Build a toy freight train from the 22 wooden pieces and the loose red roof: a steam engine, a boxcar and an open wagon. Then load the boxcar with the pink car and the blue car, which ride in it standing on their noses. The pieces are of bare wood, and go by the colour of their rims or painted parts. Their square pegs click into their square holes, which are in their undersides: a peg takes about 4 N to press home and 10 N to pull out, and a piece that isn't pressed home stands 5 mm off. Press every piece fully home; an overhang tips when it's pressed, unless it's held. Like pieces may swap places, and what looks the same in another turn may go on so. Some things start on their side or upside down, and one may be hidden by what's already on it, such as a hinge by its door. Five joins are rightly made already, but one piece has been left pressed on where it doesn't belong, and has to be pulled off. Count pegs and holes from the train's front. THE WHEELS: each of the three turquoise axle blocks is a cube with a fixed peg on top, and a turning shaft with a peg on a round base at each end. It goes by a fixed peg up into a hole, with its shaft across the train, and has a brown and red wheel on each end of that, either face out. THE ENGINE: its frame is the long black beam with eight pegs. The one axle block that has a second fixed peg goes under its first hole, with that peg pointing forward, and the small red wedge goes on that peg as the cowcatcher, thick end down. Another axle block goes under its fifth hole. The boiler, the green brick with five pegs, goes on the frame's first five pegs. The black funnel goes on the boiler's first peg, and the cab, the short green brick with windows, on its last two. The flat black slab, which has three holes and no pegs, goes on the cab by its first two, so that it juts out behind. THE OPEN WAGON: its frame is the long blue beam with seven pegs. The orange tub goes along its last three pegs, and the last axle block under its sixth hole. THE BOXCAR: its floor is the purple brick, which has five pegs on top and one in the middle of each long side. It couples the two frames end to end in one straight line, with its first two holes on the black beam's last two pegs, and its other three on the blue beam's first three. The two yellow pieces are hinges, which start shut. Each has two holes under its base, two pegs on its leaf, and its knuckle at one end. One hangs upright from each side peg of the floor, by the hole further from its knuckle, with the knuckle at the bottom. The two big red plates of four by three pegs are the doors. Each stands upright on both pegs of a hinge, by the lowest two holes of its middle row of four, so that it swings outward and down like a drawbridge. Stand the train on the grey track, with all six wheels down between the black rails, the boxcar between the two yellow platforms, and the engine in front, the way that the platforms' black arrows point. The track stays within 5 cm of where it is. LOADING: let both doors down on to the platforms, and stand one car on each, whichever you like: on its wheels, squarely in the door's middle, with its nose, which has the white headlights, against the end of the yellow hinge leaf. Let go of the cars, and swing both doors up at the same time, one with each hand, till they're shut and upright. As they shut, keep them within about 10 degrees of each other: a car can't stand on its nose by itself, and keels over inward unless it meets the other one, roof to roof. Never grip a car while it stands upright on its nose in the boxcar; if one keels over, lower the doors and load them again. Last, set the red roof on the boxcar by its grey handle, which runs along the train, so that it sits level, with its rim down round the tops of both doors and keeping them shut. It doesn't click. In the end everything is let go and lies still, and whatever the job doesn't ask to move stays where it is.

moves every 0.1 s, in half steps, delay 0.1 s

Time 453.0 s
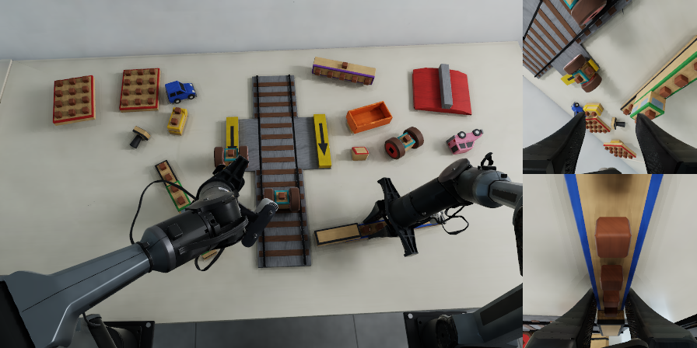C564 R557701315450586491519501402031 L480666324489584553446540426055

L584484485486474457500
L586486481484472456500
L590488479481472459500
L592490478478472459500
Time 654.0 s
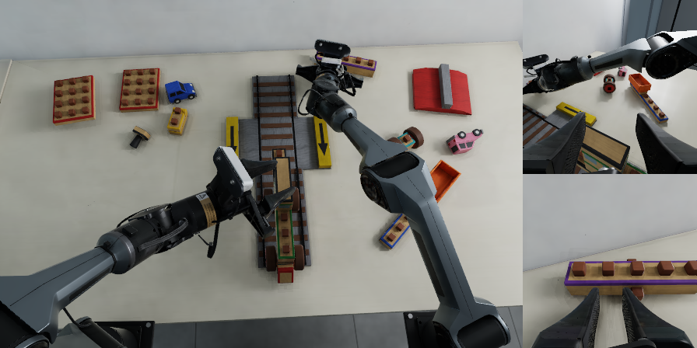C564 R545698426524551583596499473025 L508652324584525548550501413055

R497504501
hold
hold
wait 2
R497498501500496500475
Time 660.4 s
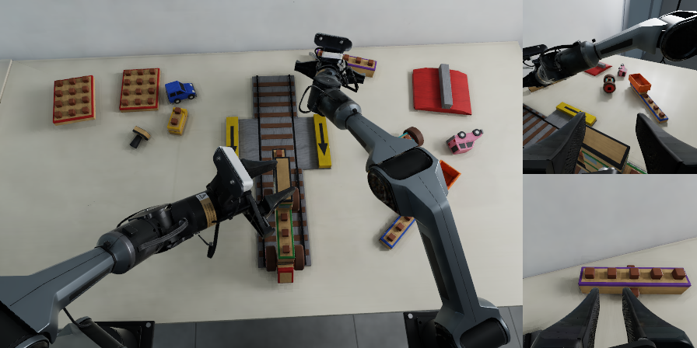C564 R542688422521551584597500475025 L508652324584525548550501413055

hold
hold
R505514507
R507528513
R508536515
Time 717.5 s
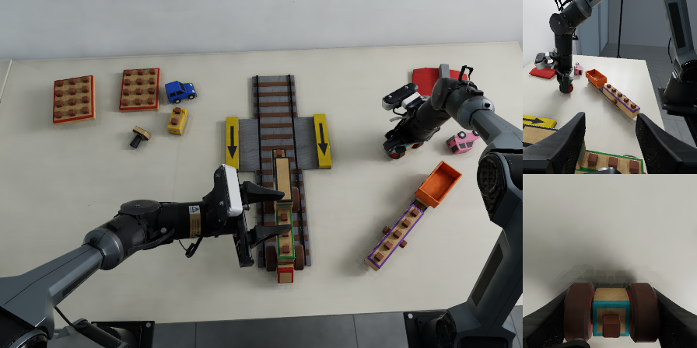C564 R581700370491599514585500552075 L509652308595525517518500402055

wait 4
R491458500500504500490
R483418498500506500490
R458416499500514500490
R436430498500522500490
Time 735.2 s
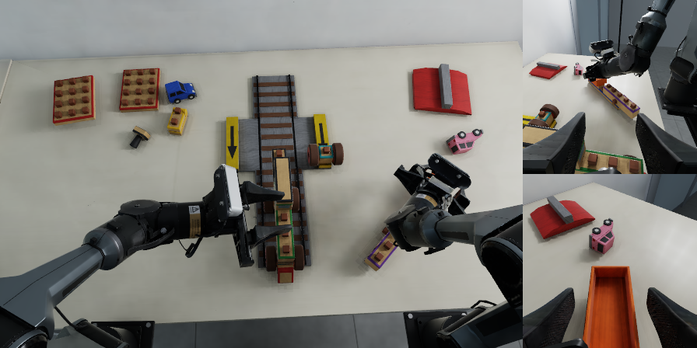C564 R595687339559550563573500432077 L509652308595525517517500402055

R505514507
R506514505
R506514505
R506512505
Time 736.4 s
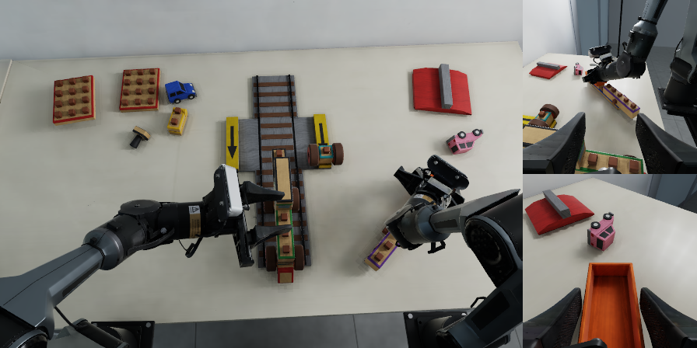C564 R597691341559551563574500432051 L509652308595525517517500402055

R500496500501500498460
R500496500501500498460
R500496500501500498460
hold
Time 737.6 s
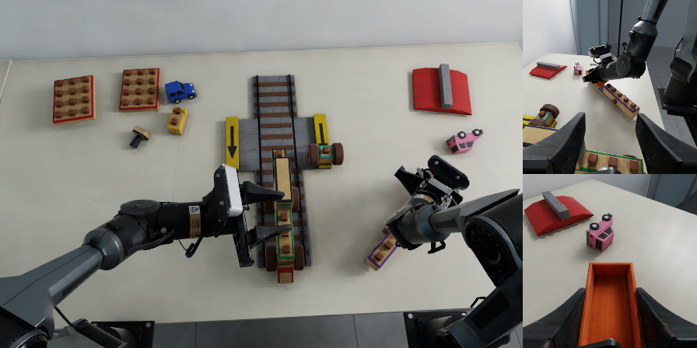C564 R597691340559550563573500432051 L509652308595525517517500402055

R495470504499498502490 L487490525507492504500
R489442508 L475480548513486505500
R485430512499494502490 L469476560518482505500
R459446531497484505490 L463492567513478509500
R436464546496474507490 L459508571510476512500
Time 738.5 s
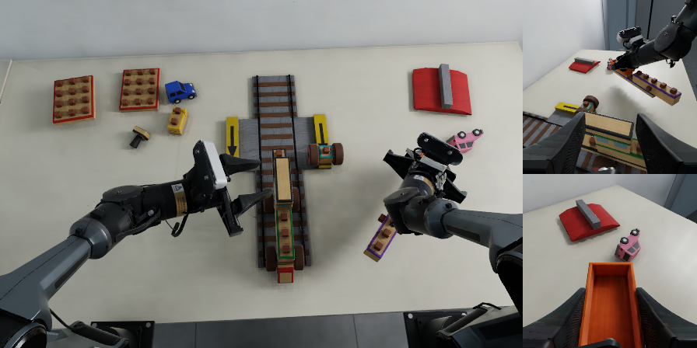C564 R585679349548553570583498445051 L498653326588530537537508407055

R411472551499466506490 L459558558492484516500
R409468550499466506490 L460564551489484517500
R409468545500466504490 L460566547489486517500
R408464543502464505490 L464562540490488515500
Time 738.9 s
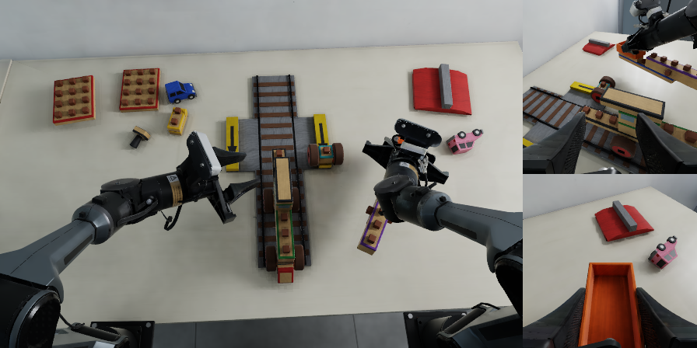C564 R573676356535555576591498459051 L492662333582539542544505410055

R406462542503464504490 L467558533489490512500
R407462540503464504490 L473554526490492511500
R405458536504464505490 L477548522491492509500
R405458532504464505490 L480542517493494510500
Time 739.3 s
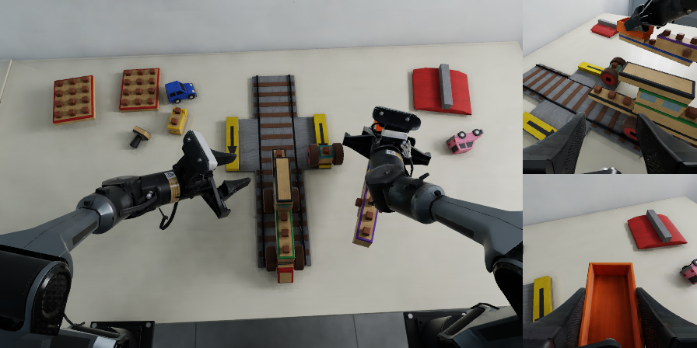C564 R560671361521555581597499476051 L488671337578546543548501412055

R407458528504464502490 L483534516494496508500
R406456526506464501490 L486524513496496507500
R403454522506464501490 L490514511
R407456519508464502490 L494508508
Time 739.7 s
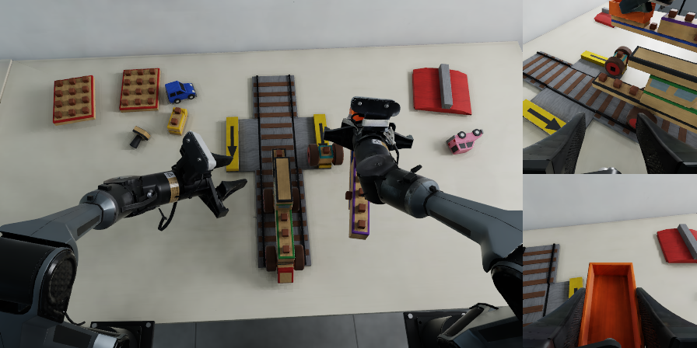C564 R547666365508553584600499492051 L486674338576549543550499413055

R431464516506472501490 L496508507
R451492504504482502490 L496506507
R462510496504488502490 L496506507
R465518493503490504490 L496506507
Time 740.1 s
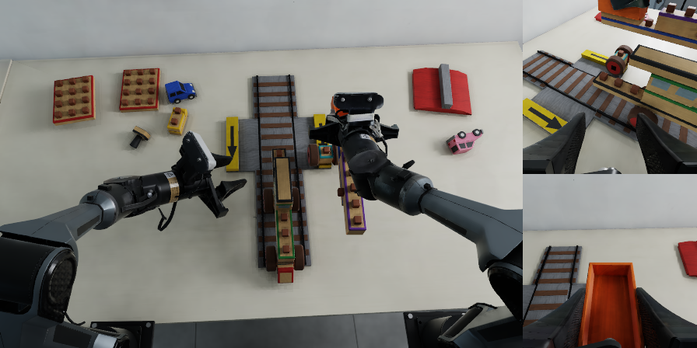C564 R540665366500552586600498502051 L486674338576549543550499413055

R471520492503492504490 L496506507
R479510496504494502490 L496506507
R486506497504496502490 L497506505
R488504498 L498504504
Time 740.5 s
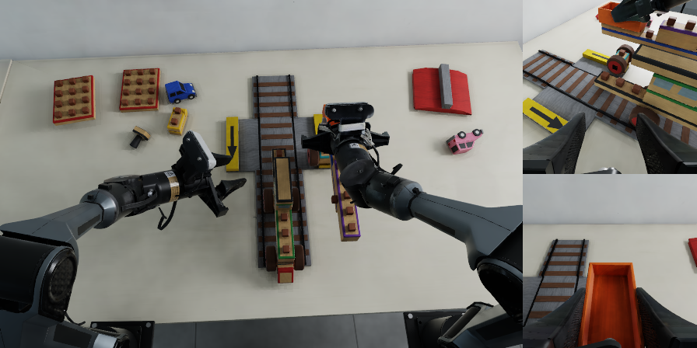C564 R537669364497552586600498504051 L486675339575549544550500414055

R488506498
R488508498
R488508496
R488504498
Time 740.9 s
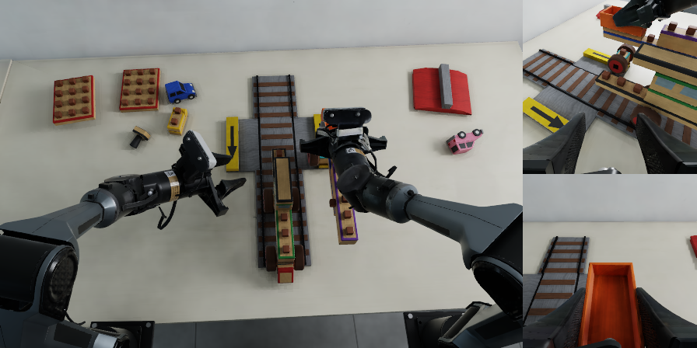C564 R537672363498552586600498504051 L486675339575550544550500414055

R489498499
R490494502
R492492503
R492492503
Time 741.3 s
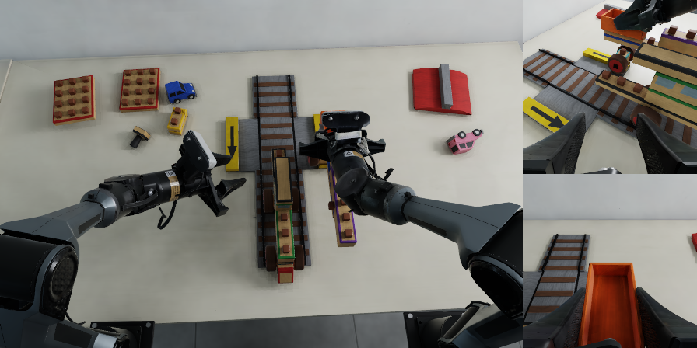C564 R536672362497551586600499504051 L485675339575550544550500414055

R492492503
R492492503
R491492504
R491492504
R492492503
R492492503
R491490504
R491490504
R492490503
R492492503
R491490504
R491490504
R492492503
R491490504
R492490503
R492490503
R491492504
R491492504
R492490503
R492490503
R491490504
R491490504
R492490503
R492490503
R491490504
R491490504
R492490503
R492490503
R491490504
R491490504
R492490503
R492490503
R491490504
R491490504
R492490503
R492490503
R491490504
R491490504
R492490503
R492490503
R491490504
R491490504
R492490503
R492490503
R491490504
R491490504
R492490503
R492490503
R492490503
R491490504
R491490504
R492490503
R492490503
R491490504
R491490504
R492490503
R492490503
R491490504
R491490504
R492490503
R492490503
R491490504
R488496501
R485502499
R483506498
R483508498499498502490
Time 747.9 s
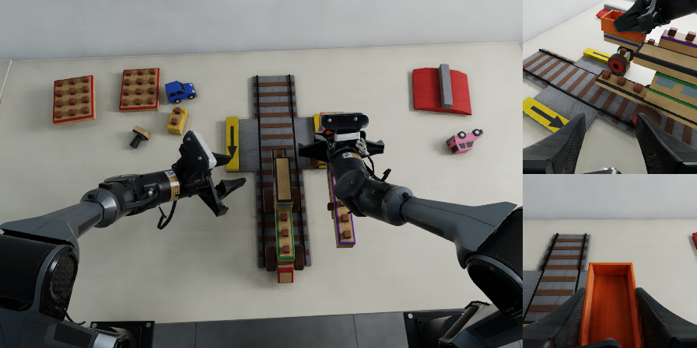C564 R536674362497551586600498504051 L485675339575550544550500414055

R487502500
R488498501
R490496502
R490496502
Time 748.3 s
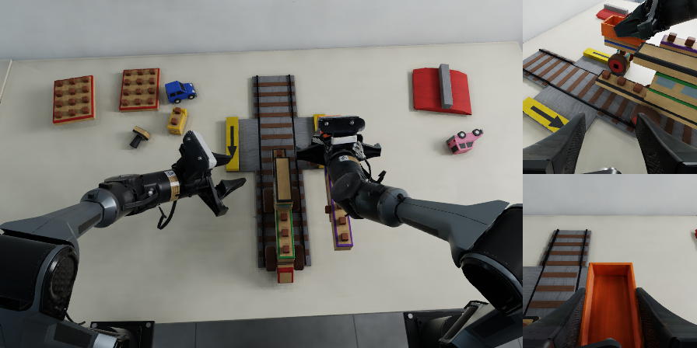C564 R535675361498552585600498504051 L485675339575550544550500414055

R491496500
R491496500
R490496502
R492494503
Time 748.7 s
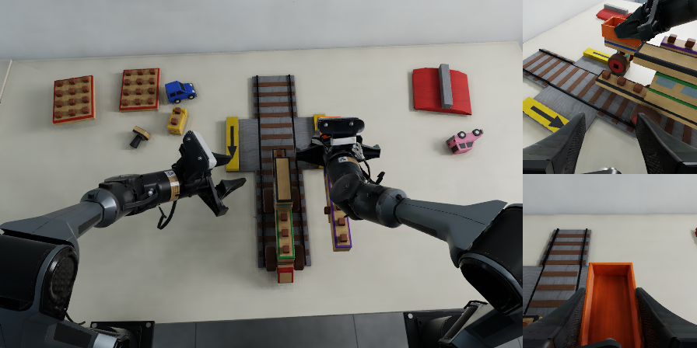C564 R535676361498552585600499503051 L485675339575550544550500414055

R492492503
R492492503
R492492503
R492492503
R492492503
R492492503
R492492503
R492494503
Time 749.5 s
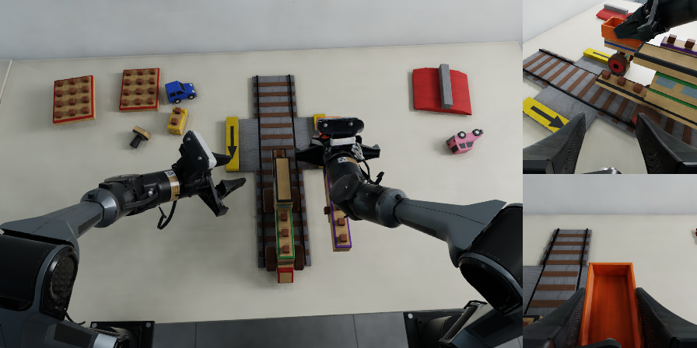C564 R534676361497552585600498504051 L485675339575550544550500414055

R495494502
R495494502
R495496502
R495494502
R495494502
R495494502
R495496502
R495496502
R495496502
R496496503
R496498503
R496500503
R498500504
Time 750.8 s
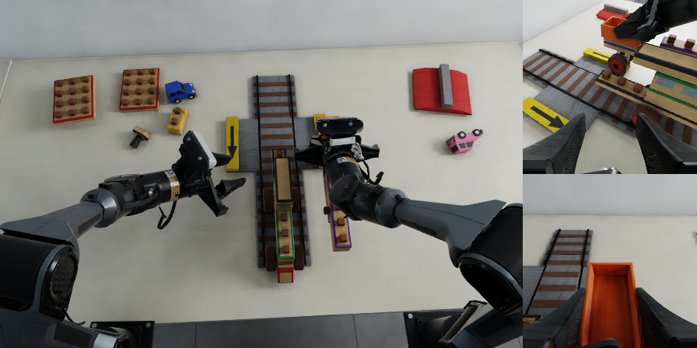C564 R534676361497552586600499505051 L485675339575550544550500414055

R499502502
R499506502
R498508499
R496510498
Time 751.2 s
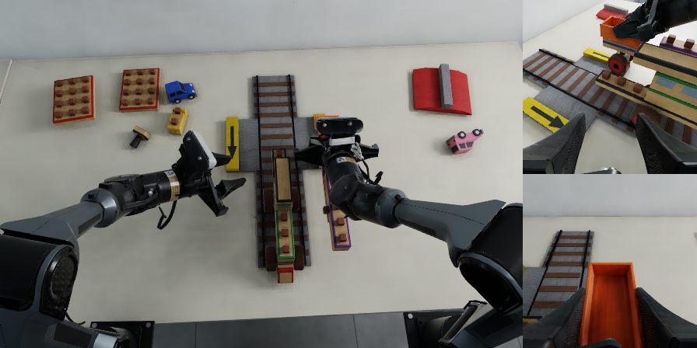C564 R534676361496551586600499505051 L485675339575550544550500414055

R497510496
R500508496
R500508496
R502508496
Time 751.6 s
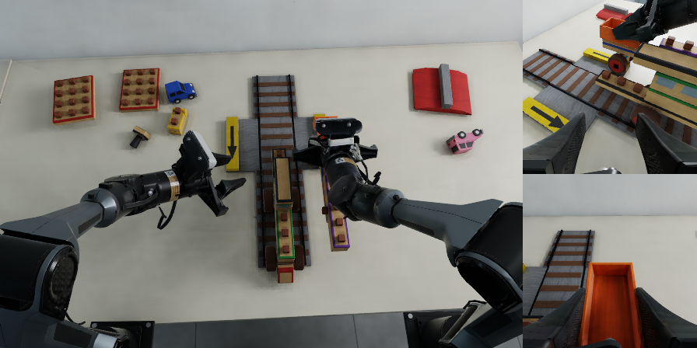C564 R533676361496551586600500505051 L485675339575550544550500414055

R502508496
R504508497
R504508497
R504508497
R504508497
R504508497
R504508497
R504508497
R504508497
R504506497
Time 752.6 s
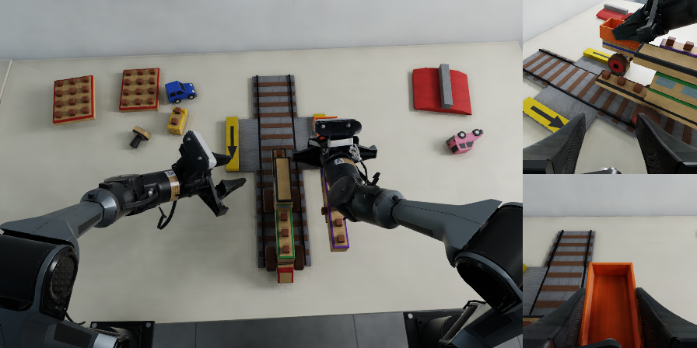C564 R533676361496551586600500505051 L485675339575550544550500414055

R504506497
R504508497
R507502499497498501490
R511496501
R509498500
R510498498
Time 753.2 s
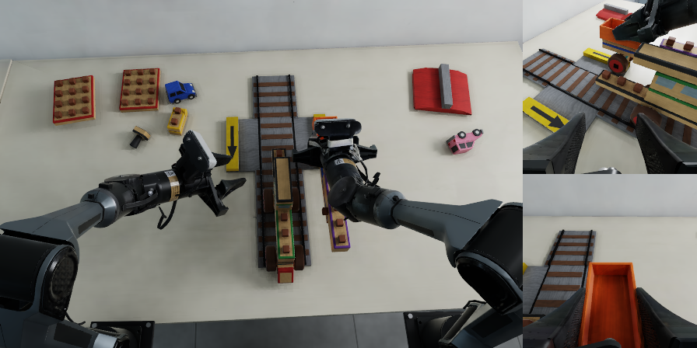C564 R533676361495551586600500506051 L485675339575550544550500414055

R509498500
R507498499
R505498498
R505498498
R505498498
R504498500
R504498500
R504498500
R504498500
R504498500
R504498500
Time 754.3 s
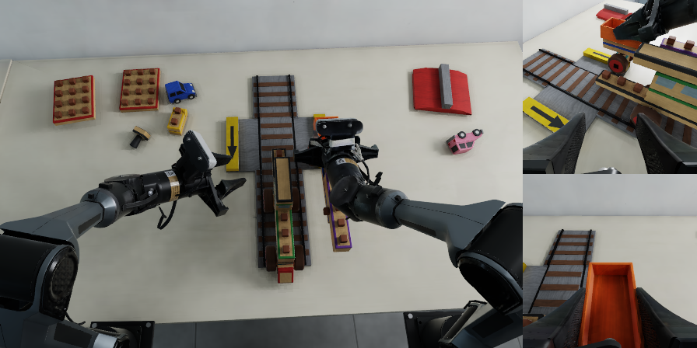C564 R534676361495551586600500506051 L485675339575550544550500414055

R504498500
hold
hold
hold
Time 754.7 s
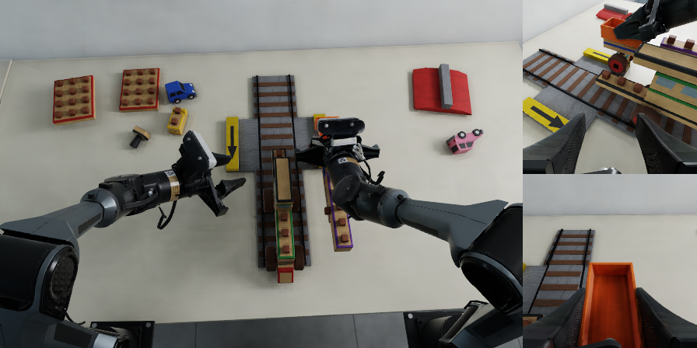C564 R534676361495552585600500506051 L485675339575550544550500414055

hold
hold
R497496501
R497496501
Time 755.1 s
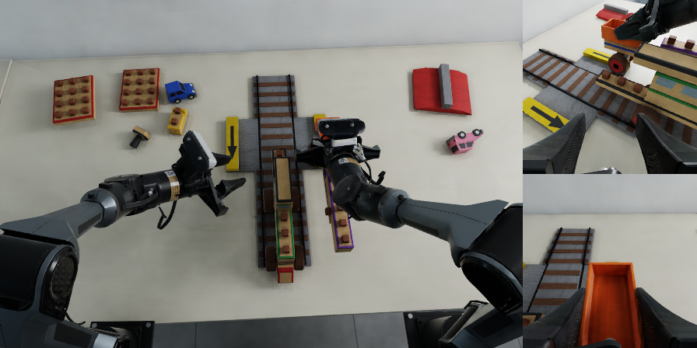C564 R534676361495552585600500506051 L485675339575550544550500414055

R500496500
R500496500504500497490
R502496501
R501496503
R501496503
R501496503
R501498503
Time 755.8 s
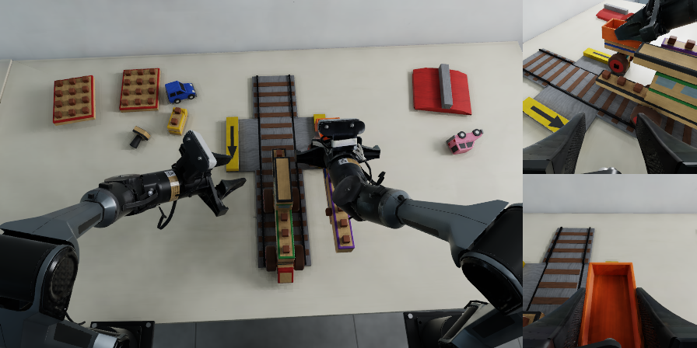C564 R534677361495552585600499507051 L485675339575550544550500414055

hold
R503500504503502499490
R503502504
R504504502
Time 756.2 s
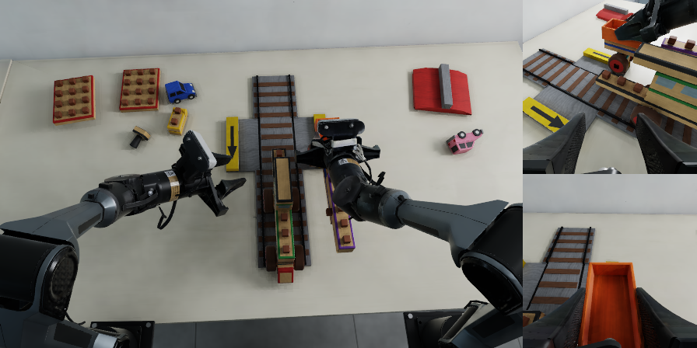C564 R534677361494552585600499507051 L485675339575550544550500414055

R505506503
R505508503
R505508503501504498490
R505508503
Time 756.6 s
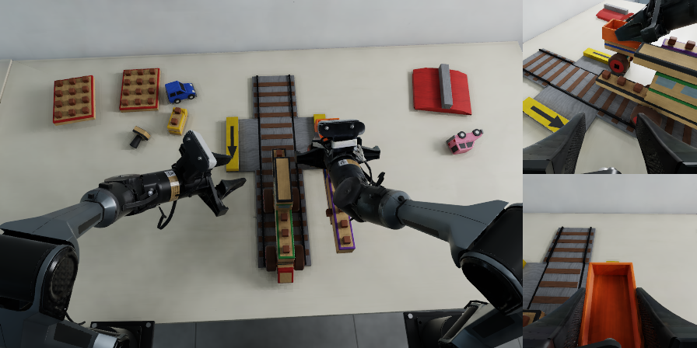C564 R534677360494552585600500507051 L485675339575550544550500414055

R505506503
R505506503
R504506505
R504504505
R505504503
R505504503
R503504504
R504504505
R504504505
R503504504
R503504504
R503504504
R502518496496500500490
R499532488494498499490
R499558475483496498490
R501584462475496496490
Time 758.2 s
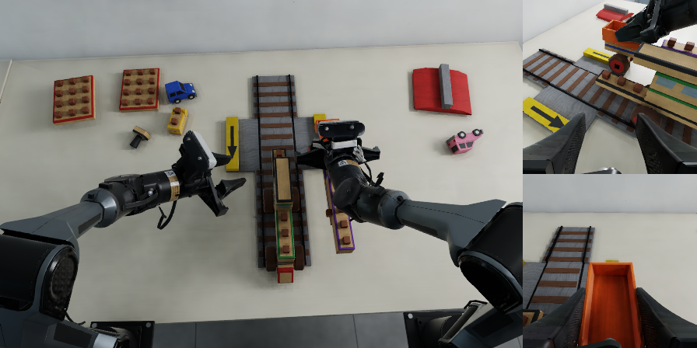C564 R534678360494552585600500507051 L485675339575550544550500414055

R501606451466494496490
R502602452467494494490
R503596454469496495490
R502594456468496497490
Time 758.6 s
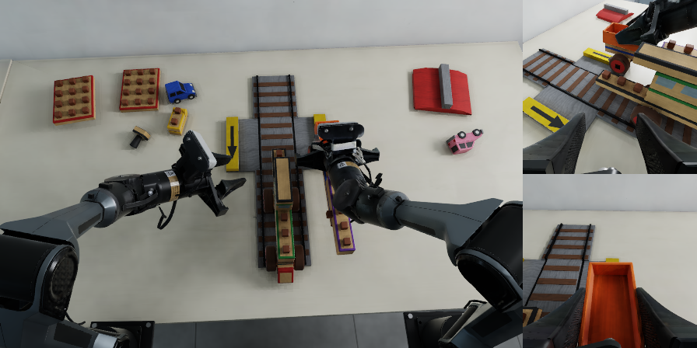C564 R534679360494552585600499508052 L485675339575550544550500414055

R501594455470496498490
R501594455471496496490
R500552478483498498490
R498510499497500501490
R500502500500500500490
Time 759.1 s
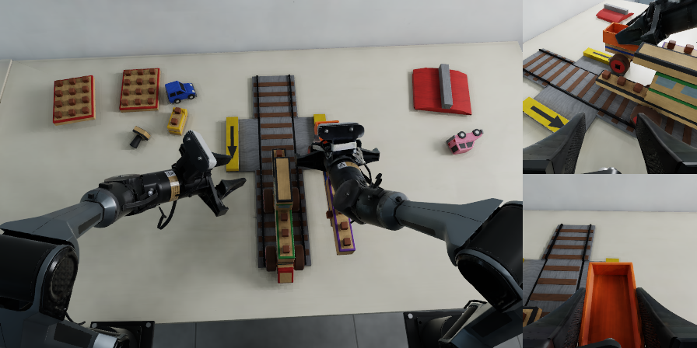C564 R534679360494552585600499508052 L485675339575550544550500414055

R499492502502502501490
R499492502
R499490502
R497492501
R497492501
R495492502
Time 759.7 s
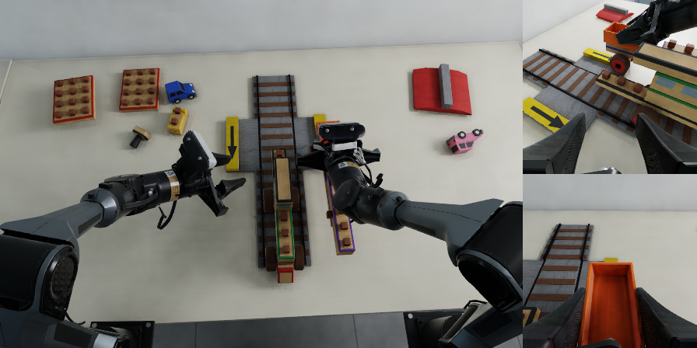C564 R535679360495553585600499506052 L485675339575550544550500414055

R495492502
R495492502
R495492502
R495492502
R495492502
R495492502
R495492502
R495492502
R495492502
R495492502
R495492502
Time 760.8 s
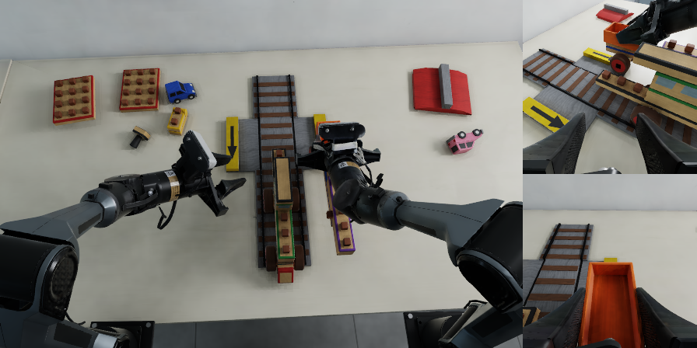C564 R535679360495553585600499506052 L485675339575550544550500414055

R495492502
R491444504504498505490
R487396504508496506490
R468364515517492515490
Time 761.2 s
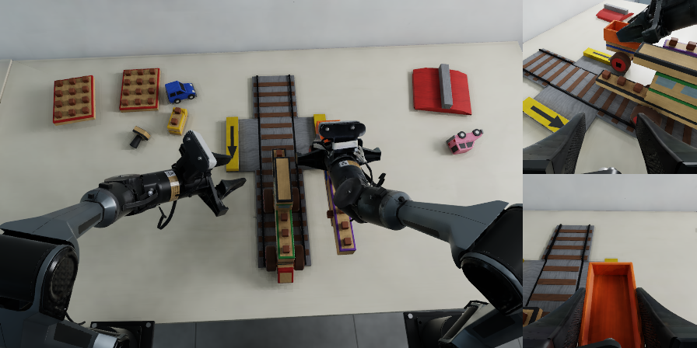C564 R534670360493551586600501508052 L485675339575550544550500414055

R454356524524488524490
R437366526525482531490
R428370526526478533490
R422372525526474533490
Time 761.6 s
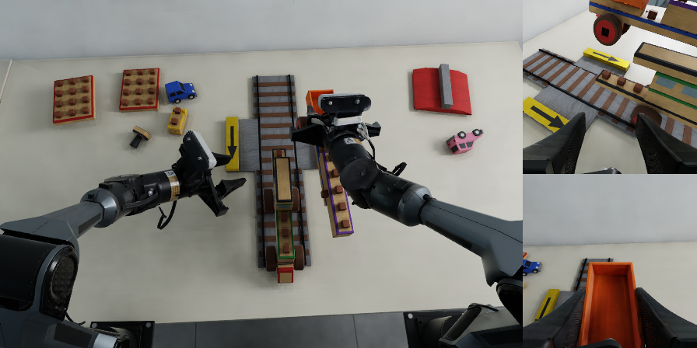C564 R523649365477537590597515519052 L485675339575550544550500414055

R417374525525472531490
R413374520521470529490
R410376517520468526490
R403386518514464521490
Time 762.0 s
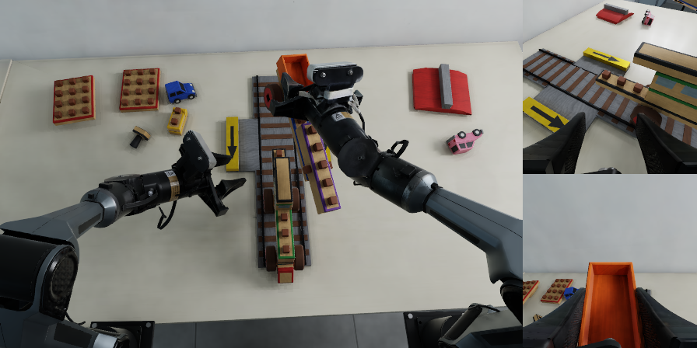C564 R510630367459522588590526535052 L485675339575550544550500414055

R400398520510460516490
R410434535499466502490
R426468547492470494490
R456492538492488489490
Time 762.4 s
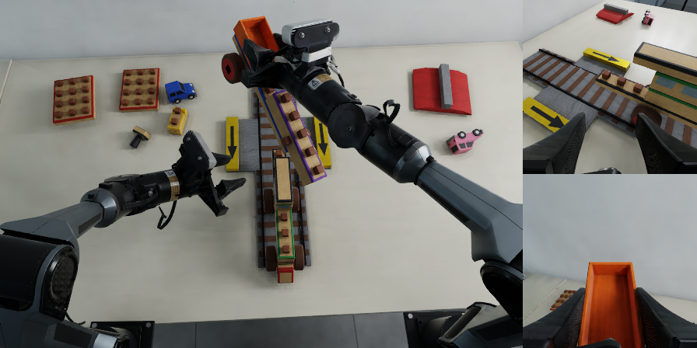C564 R493617373439519577578528556051 L485675339575550544550500414055

R468500535489494490490
R489514548489508487490
R504524567487516482490
R516532574487520482490
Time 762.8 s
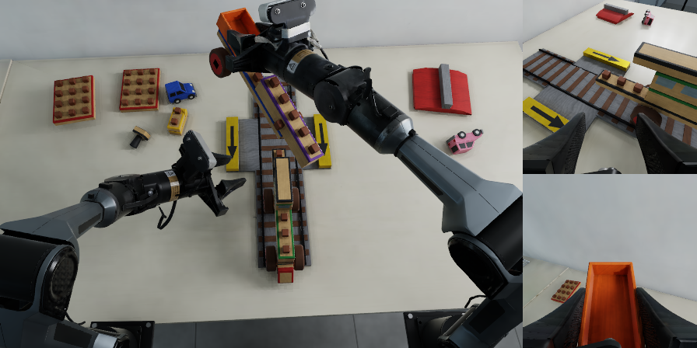C564 R490620379441529576581524554051 L485675339575550544550500414055

R528540573489524483490
R537542573491528486490
R540540570493530487490
R543540569495530488490
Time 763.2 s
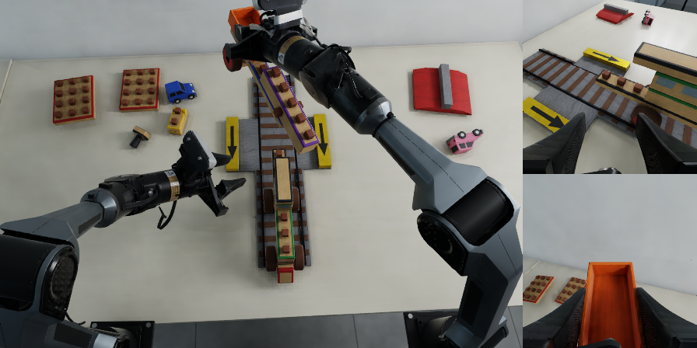C564 R495630391458542581591517539051 L485675339575550544550500414055

R547542567497532489490
R547542565498532490490
R549546561498532490490
R549550557499530488490
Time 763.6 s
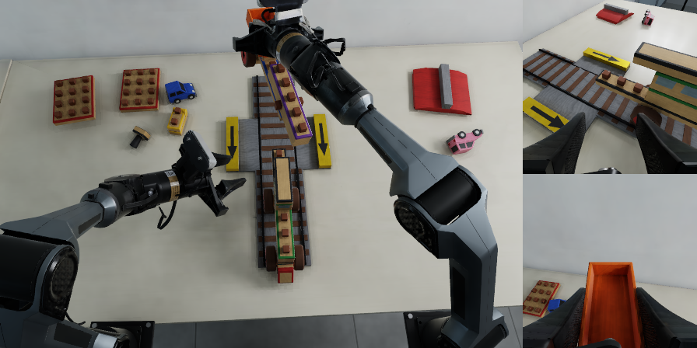C564 R502640401475547585597510523052 L485675339575550544550500414055

R550552555499530488490
R538534540501522494490
R533540533501518494490
R527550530499516493490
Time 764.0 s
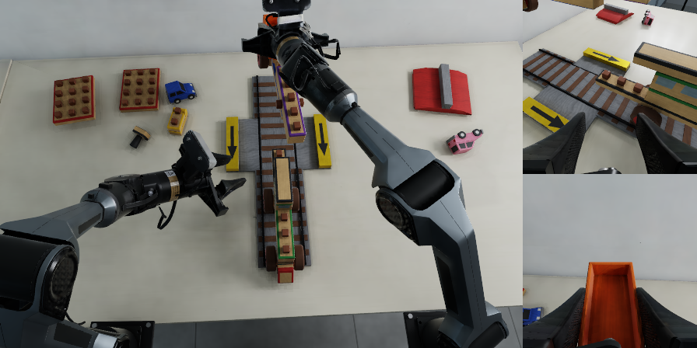C564 R507648406487550586599505512052 L485675339575550544550500414055

R528562533498518490490
R525548526499514493490
R512544511500510496490
R502536501
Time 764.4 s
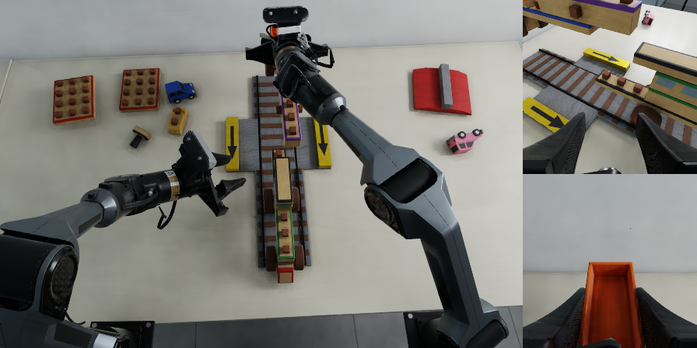C564 R510659409496552585600500505052 L485675339575550544550500414055

R495534497
R487534495503500499490
R482528495
R481522493
